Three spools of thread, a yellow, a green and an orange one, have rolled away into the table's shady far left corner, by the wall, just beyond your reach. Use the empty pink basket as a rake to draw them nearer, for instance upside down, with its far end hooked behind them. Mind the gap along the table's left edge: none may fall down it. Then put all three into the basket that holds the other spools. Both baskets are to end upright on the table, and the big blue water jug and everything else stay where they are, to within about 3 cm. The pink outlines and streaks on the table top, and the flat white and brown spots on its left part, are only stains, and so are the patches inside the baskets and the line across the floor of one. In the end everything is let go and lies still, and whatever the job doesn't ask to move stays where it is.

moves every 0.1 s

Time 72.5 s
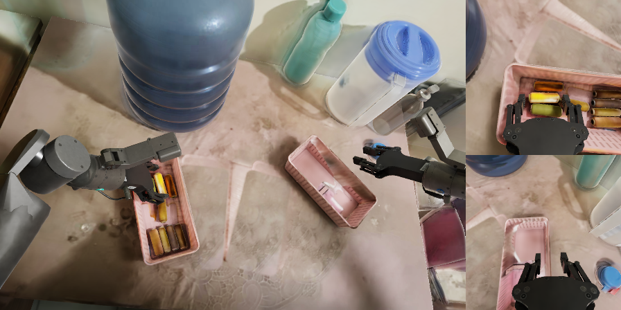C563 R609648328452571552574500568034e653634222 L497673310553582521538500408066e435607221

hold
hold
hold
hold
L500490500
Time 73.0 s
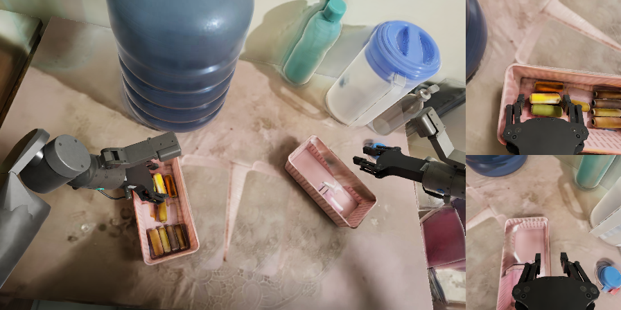C563 R609648328452571552574500568034e653634222 L497672310553582521538500408067e435607221

L500479500
L500466500
L500460500
L500457501
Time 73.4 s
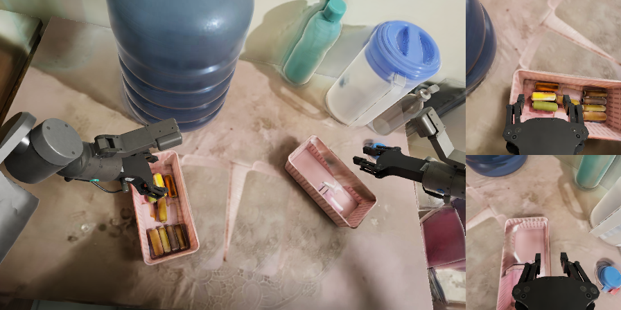C563 R609648328452571552574500568034e653634222 L497659310553582521539499408067e433603221

L500456501e491478503
L500473501e493483502
L499491500
L500500499
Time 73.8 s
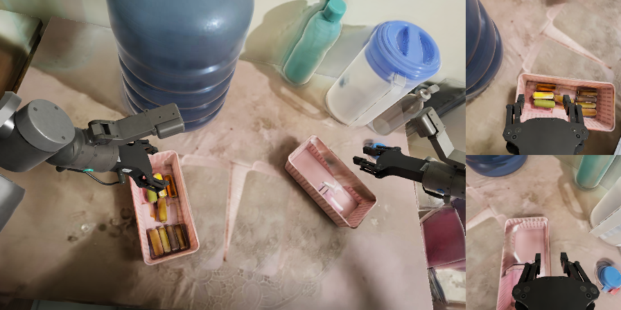C563 R609648328452571552574500568034e653634222 L497650310553582521538499408067e431598222

hold
hold
hold
hold
